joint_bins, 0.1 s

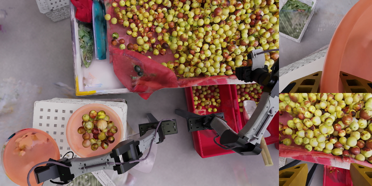R joints -37 78 84 -76 -19 -39, 261 -262 370, 46 6 -88, 10 -99 -2, 50. L joints 96 121 109 -44 -14 -49, -105 667 278, -32 50 -80, 54 79 28, 16. Camera 204 241 1312, 1 -3 -100, -13 -99 2

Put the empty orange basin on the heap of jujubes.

128 128 128 128 128 128 136 128 128 128 128 128 128 0
